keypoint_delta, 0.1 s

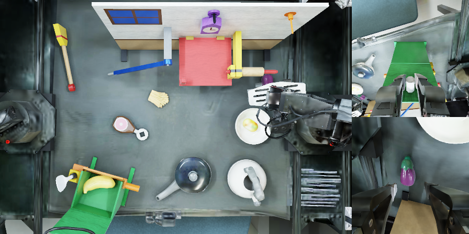R 312 797 113, 18 95 27, -97 21 -10, 44. L -232 643 -300, 10 92 37, -96 0 27, 16. Camera 868, 2 100 2, 100 -2 0

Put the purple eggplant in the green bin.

R508517513504499502495501500 L500500500504500499496500502
